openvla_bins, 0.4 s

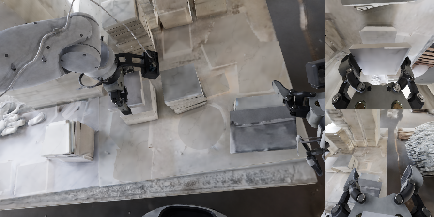R 278 -70 492, -9 -77 63, 95 -25 -17, 120. L -100 -44 727, 26 35 90, 10 92 -39, 115. Camera 732, -26 -35 -90

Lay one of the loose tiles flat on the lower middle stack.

128 128 128 128 128 128 255 135 134 146 127 128 128 169
